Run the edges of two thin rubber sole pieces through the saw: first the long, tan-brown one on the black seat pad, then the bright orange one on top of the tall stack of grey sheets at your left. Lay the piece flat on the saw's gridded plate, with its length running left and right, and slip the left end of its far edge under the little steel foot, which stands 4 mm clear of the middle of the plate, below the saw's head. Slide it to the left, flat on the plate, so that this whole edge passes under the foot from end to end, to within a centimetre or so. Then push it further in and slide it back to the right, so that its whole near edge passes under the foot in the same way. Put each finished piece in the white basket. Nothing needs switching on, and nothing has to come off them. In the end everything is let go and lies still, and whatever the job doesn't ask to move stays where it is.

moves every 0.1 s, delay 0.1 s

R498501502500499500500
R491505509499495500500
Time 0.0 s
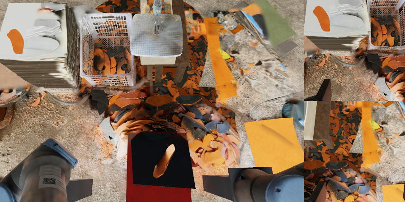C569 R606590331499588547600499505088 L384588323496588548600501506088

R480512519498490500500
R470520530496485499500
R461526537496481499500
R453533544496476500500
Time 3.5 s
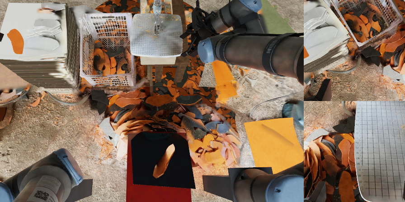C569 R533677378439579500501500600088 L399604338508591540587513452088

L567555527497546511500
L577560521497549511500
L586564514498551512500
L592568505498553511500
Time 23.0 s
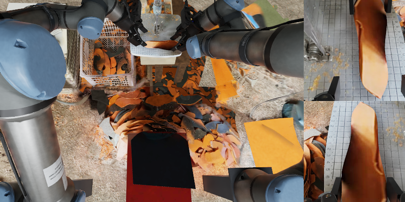C569 R526687389439579500500500600054 L497681393560580498497500400073

R510500503 L503503504
R512502503 L503503505
R511502503 L502504504
R511503503500499501490 L503504503
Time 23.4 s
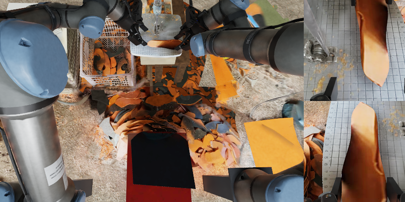C569 R531687390439579500500500600054 L498682395560580498497500400075

R511503504 L503504504500500499500
R510502504 L503504504
R510502505499500499490 L502504504500500499505
R512502506 L502504505500500500505
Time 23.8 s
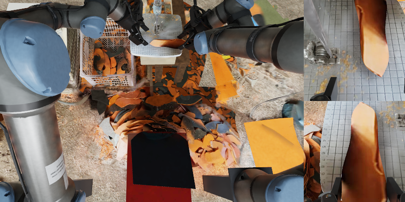C569 R534687391438579500499500600054 L499683396560580498497500400075

R510502506 L502503504500500500505
R510502506500500499490 L502504504
R510502507 L502505504
R510502506 L502504504
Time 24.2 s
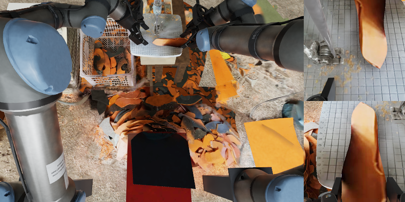C569 R538687394439579499499500600054 L499684397561580498497500400080

R508502507500500499490 L503504503
R508502509500500498490 L503505503
R508502509 L503505503
R507503509 L502504504500500499505
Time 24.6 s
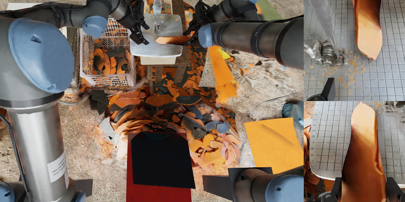C569 R541687396441580499499500600054 L500685399561580498497500400080

R506502511499500499490 L502504504500500499505
R505502510 L502503503500500499505
R503502510 L501504503
R503503512500500499490 L502504504
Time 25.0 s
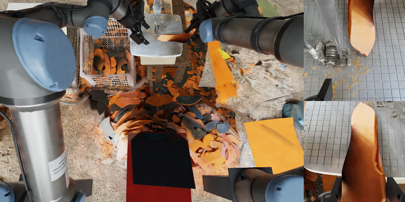C569 R543687400442581499498500600054 L501686400561579498497500400085

R502502511 L501504504
R501502511500500498490 L502503503
R500502512 L502504502
R499503511 L502504502
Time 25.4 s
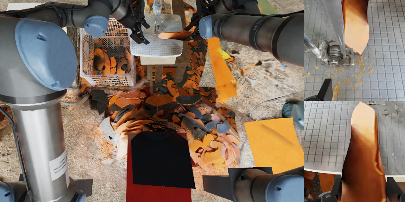C569 R543687404443582499498500600054 L501686401561579498497500400086

R498503510 L501503503
R498502512 L501502504
R498501511 L501502503
R496501500 L501502503
